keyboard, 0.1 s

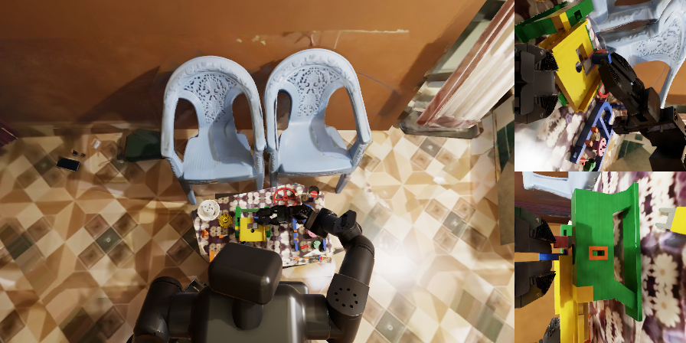R -9 1299 363, -89 46 2, -2 0 -100, 10. L -59 1330 236, 60 33 73, 77 0 -64, 0. Camera 1405, -1 90 43, 100 1 0

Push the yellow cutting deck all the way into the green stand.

R> s3 x10
